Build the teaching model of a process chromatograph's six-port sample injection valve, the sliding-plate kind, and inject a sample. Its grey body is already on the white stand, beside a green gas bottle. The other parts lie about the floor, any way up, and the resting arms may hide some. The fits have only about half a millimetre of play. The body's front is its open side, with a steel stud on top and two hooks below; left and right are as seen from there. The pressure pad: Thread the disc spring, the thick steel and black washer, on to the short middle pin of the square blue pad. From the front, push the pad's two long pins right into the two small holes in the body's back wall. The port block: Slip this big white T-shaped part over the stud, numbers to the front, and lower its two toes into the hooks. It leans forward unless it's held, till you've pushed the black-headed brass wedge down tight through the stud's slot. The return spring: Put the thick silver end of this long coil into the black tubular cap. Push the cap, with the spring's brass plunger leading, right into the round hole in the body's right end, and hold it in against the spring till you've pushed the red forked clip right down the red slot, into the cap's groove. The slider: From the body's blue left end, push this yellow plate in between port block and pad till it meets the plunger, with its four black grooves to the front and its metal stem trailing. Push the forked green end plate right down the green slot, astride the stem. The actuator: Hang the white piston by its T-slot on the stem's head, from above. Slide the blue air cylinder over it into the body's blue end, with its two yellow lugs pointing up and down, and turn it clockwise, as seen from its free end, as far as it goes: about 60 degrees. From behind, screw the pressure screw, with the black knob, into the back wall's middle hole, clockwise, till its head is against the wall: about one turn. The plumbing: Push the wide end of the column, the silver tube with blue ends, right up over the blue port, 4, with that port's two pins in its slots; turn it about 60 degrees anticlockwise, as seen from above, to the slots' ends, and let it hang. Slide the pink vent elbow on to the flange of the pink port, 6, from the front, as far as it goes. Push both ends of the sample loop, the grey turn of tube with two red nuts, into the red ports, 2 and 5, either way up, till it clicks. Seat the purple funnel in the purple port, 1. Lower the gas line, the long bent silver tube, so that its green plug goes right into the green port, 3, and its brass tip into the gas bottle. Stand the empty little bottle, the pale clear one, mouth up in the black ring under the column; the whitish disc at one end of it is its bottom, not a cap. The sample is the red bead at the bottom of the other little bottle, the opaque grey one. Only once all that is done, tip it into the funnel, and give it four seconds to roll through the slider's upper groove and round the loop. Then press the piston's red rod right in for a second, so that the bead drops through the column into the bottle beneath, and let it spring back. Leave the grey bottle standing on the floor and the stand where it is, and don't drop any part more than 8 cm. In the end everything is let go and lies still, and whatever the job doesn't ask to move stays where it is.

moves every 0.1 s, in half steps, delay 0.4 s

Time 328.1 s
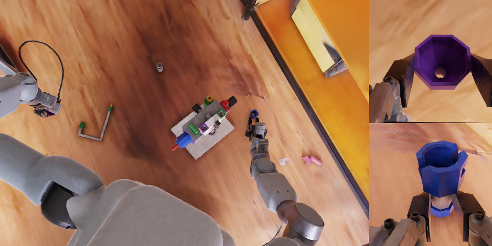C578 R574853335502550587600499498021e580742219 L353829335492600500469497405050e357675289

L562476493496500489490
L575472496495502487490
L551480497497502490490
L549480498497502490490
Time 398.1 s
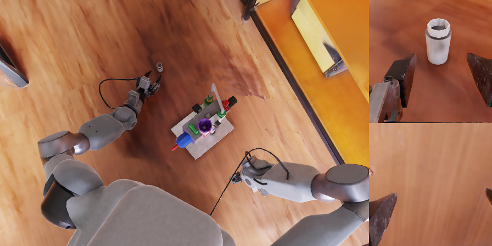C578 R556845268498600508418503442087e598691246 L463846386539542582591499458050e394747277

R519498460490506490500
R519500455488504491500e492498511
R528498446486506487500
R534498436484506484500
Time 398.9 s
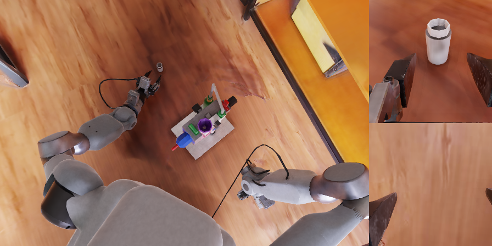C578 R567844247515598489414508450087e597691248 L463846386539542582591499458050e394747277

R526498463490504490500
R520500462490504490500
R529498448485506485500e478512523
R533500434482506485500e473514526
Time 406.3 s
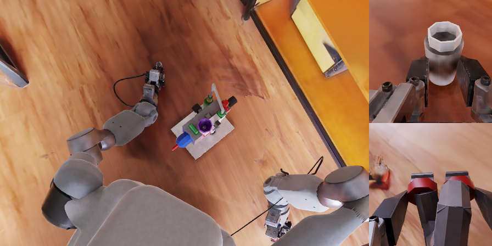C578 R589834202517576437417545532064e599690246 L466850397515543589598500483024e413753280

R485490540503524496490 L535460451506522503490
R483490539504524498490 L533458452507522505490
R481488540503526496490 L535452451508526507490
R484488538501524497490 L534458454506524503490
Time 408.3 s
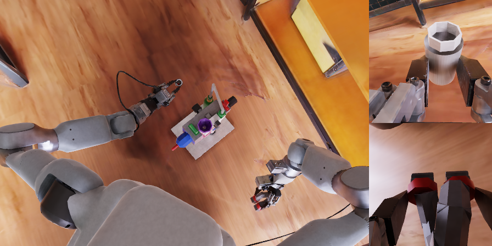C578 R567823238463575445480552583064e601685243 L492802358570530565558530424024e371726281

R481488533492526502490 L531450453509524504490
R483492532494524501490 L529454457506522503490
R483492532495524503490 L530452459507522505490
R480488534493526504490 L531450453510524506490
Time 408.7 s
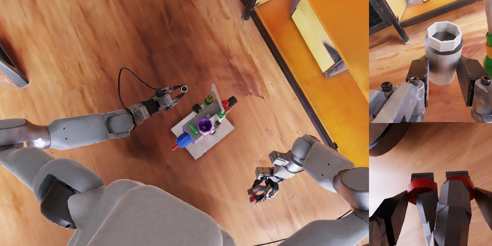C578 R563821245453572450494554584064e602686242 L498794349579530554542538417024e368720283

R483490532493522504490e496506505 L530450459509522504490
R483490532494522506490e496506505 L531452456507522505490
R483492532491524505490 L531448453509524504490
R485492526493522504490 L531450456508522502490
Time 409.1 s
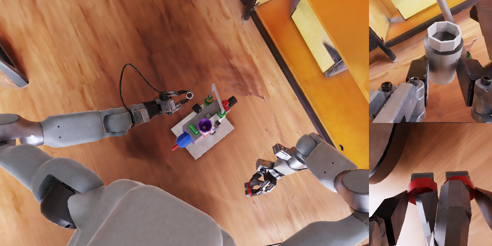C578 R559819251443569456509559580064e602688241 L503785340586531542526544414024e365714285

R482490530493522504490 L529452457507522505490
R481488533492526507490 L531448453510526506490
R484490529492522507490 L530450459509524504490
R485492526492522507490 L529450461509522504490
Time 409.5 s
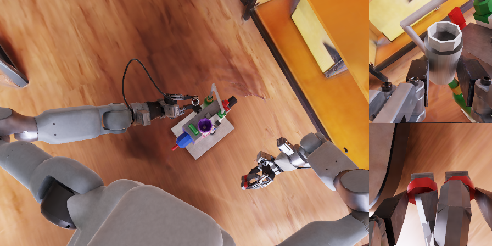C578 R555817258433565463520563575064e602690241 L509776331590532529510550414024e364708288

R481490531491524509490 L531446456509524504490
R485490526490522507490 L531446460508522502490
R483490532489526508490e497512499 L517468481507510501490
R476486540489532513490 L507486496
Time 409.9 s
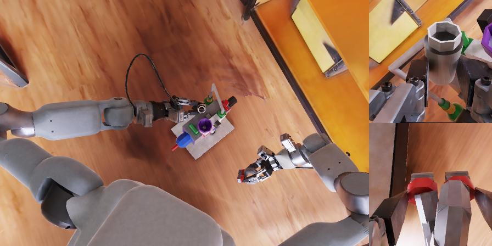C578 R552815264425560472530568566064e602693239 L514768322592536515492555417024e364704290

R478490535487530514490 L502496499
R476488536486530517490
R478488539486532517490
R480488538486532517490
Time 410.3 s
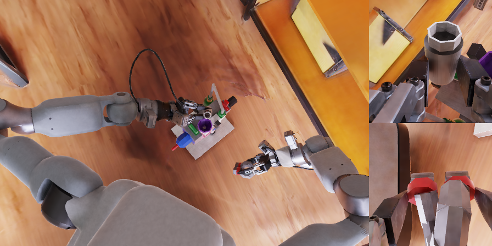C578 R548812271417553483537575555064e602696238 L518761316593537506482558421024e364703292

R479488537487530518490
R478486535486530521490
R479488532487528523490
R481488531487528523490
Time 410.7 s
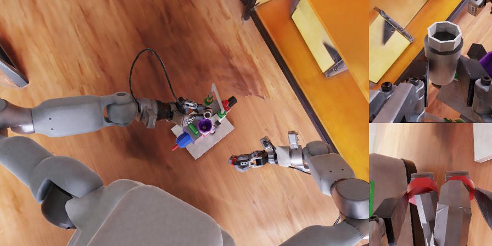C578 R543810279409542499538584537064e602701235 L518761316593537506482558421024e364703292

R481490531487528523490
R481488531488526525490
R481490528488526527490
R481492528488524527490
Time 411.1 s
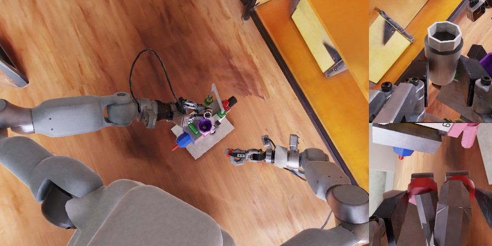C578 R539807287405529515531593521064e601707232 L518761316593537506482558421024e364703292

R476492527488522527490
R476490531488524529490e480546477
R475494530494514519490e483534486
R478496526499506507490
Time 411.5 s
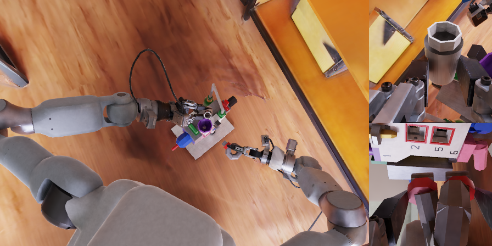C578 R536805293406514532517598507064e599715228 L518761316593537506482558421024e364703292

R481494528
R484496520
R485494518
R489496517499500503490
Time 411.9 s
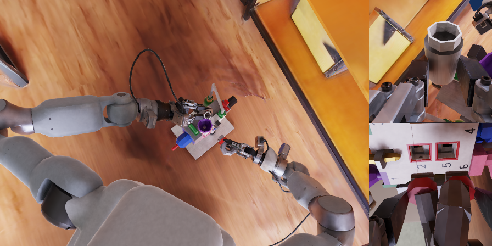C578 R531804298410503543502600499064e596722225 L518761316593537506482559421024e364703292

R489496517
R486496517
R489496513
R491496509
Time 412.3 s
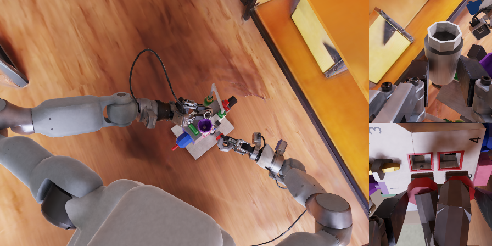C578 R529804301410502544502600499064e595723227 L518761316593537506482559421024e364703292

R497496506
R496496505e499506494
R496496505e499506494
R500496504
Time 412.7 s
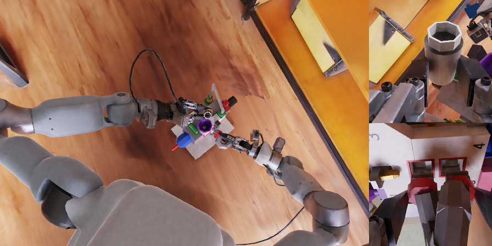C578 R527804304410502544501600499064e593723228 L518761316593537506482559421024e364703292

hold
hold
R497498506
R494500510
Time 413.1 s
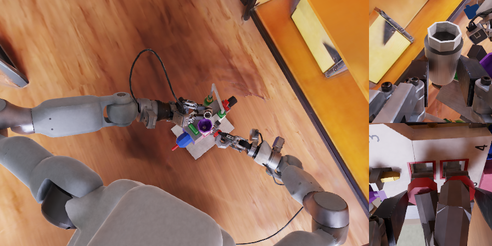C578 R527804304410501544501600499064e593724228 L518761316593537506482559421024e364703292

R492500511
R491498509
R493498508
R493498508
R493498508
R495498507
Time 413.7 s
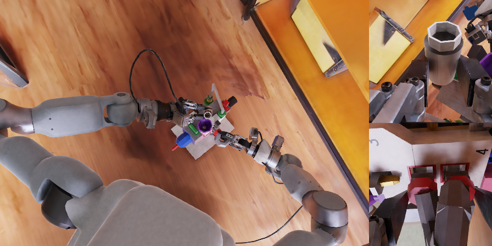C578 R526804306410502544501600499064e593724228 L518761316593537506482559421024e364703292

R493498508
R494498506
R496498505
R497498504
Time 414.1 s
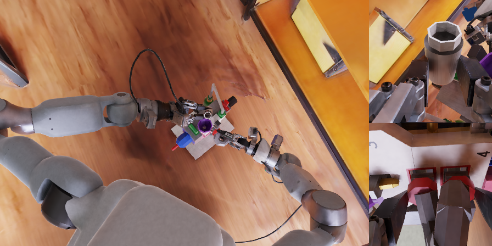C578 R525804306410502544501600499064e592724229 L518761316593537506482559421024e364703292

R497498504
R497498504
R497498504
R496498502
R496498502
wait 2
R496500505
R494500506
R494500506
R493500504
R494498506501500502490
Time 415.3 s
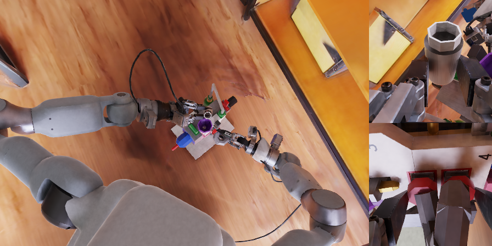C578 R525804307410501544501600499064e592725229 L518761316593537506482559421024e364703292

R494498506
R493498504
R495500503
R495500503
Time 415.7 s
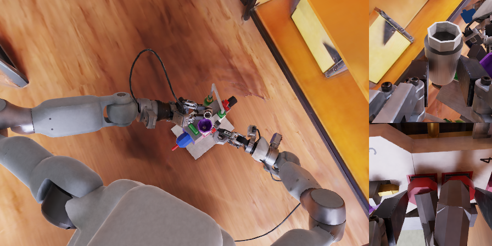C578 R524804308410501544501600499064e592725230 L518761316593537506482559421024e364703292

R495500503
R493500504
R494498506
R493498504
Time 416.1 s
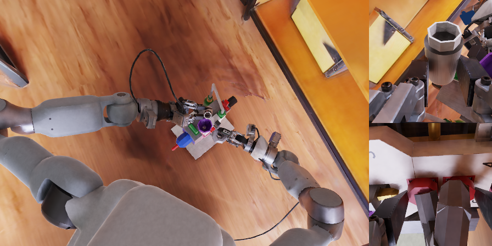C578 R524804309410501544501600499064e591725230 L518761316593537506482559421024e364703292

R493500504
R494500506
R494498506
R493498504
R493500504
R494500506
R494498506
R493498504
R493500504
R494500506
R494498506
R493498504
R495500503
R498500501
R498498501500500500514
R496498502500500500512
R496498502500500500510
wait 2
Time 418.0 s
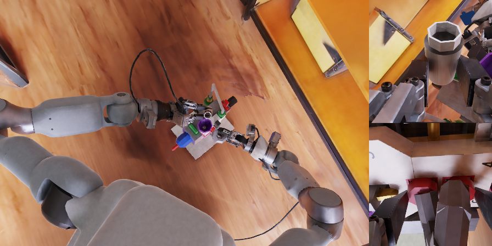C578 R523804309410501544500600499065e591726230 L518761316593537506482559421024e364703292

hold
hold
hold
hold
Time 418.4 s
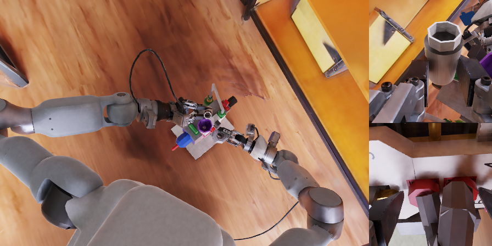C578 R523803310410501544500600499075e591725230 L518761316593537506482559421024e364703292

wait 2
R512502493 L501504502512506500490
R525504487 L501508502524510503490
R548508476 L502512504527510504490
R564508467 L504510503526512502490
R544508476 L502506504515506499490
R544508476498502496500 L501508506516504500490
R553506467498502496500 L501512502524510503490
R546506472 L503508501514506501490
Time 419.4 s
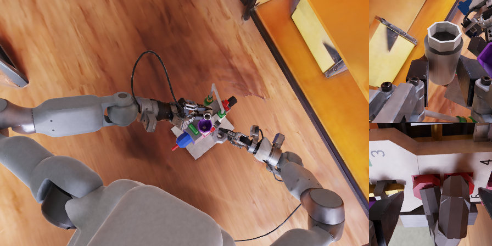C578 R529803307410500544500600500075e592725229 L518762316592538506476571434024e365704292

R541506475493508492500 L502506504512504500490
R538504474493510490500 L501508502517508502490
R544502472495510491500 L502508504516508500490
R521500484497504495500 L502504504509504500490
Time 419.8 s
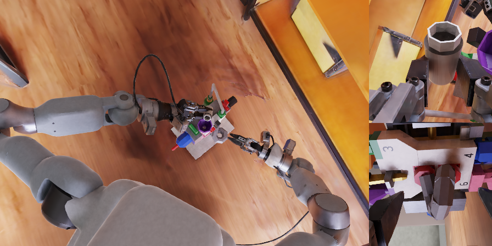C578 R539804302411502545502600499075e595723226 L519763316593537506472579446024e365705292

R516500487495504496500 L501506502507502501490
R520502487495506496500 L501504502510502501490
R521502484497504495500 L501504502509502500490
R516502487497504495500 L502502499506504499490
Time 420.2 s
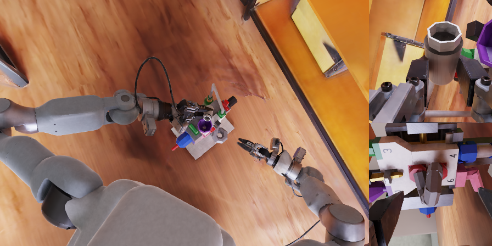C578 R547805297414510551508600495075e600718219 L519764317593537506469584456024e366705293

R512500489 L502504499504504500490
R512502489496502497500 L501504502505502502490
R512502489498502496500 L501504502505502502490
R515502490498504496500 L500504500504502500490
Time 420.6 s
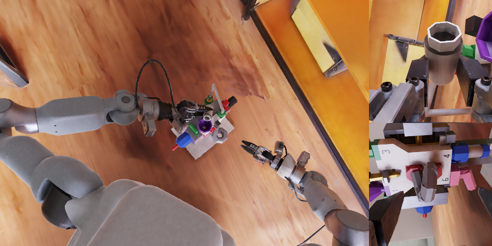C578 R550806295416514553512599492075e603715215 L519765317593537506468587462024e366705293

R511502492 L502502499
R503500494
hold
hold
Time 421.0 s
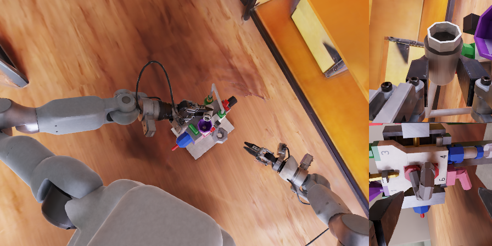C578 R553806294418517555514599491075e604713213 L519765317593537506467588466024e366706293

R501502497
R503504496
R502502499
hold
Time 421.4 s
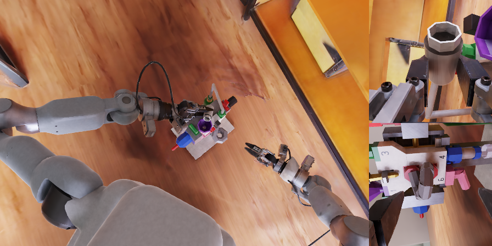C578 R554806293419517555514598490075e605712212 L519765317593537506467588467024e366706293

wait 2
L500502500513504502490
L502504499522508502490
L505500497523510501490
L505500497523510501490
L503500501523510501490
L502502499523510501490
L504502500523510501490
L504502500523510501490
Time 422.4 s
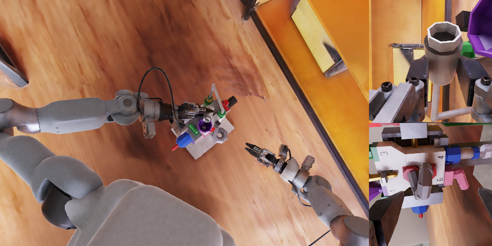C578 R554806293419518555514598490075e605712212 L520767316592538506464592483024e367706293

L504500500523508501490
L504500498523508501490
L504496495521510500490
L504492495521508500490
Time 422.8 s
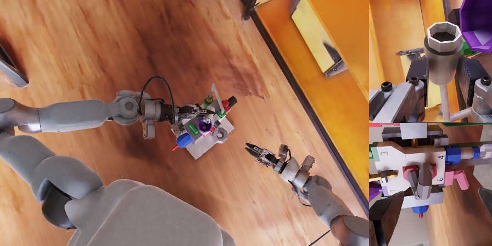C578 R554806293419518555514598490075e605712212 L520767316592538506462592502024e367707293

L504492495521508500490
L503492494518508499490
L503492496518508499490
L503494496519508501490
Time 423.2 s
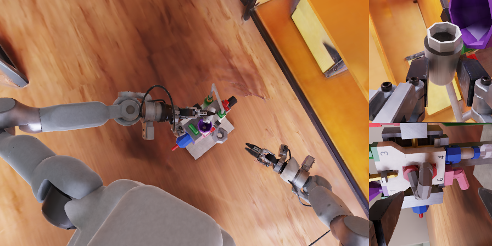C578 R554806293419518555514598490075e605712212 L520768316592539506461590520024e367707294

L503492496521508500490
L503492496521508500490
L503494494521508500490
L503492494521508500490
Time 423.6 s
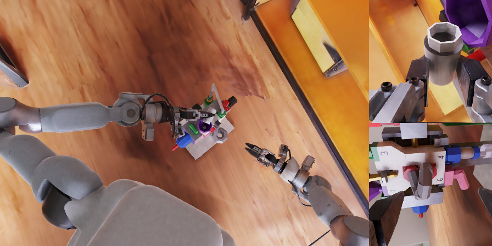C578 R554806293419518555514598490075e605712212 L521768315592538506462586535024e367707294

L503492494521508500490
L503490494521510500490
L503492494521510500490
L502492495521508500490
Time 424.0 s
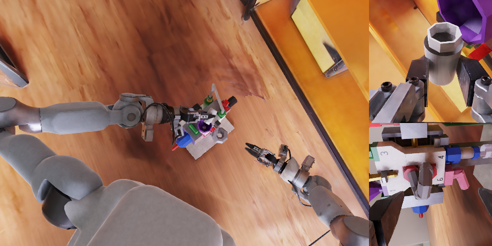C578 R554806293419518555514598490075e605712212 L521767314592538507464579550024e368707294

L502492495521508500490
L503492494521510500490
L503492496512506500490
L501494497
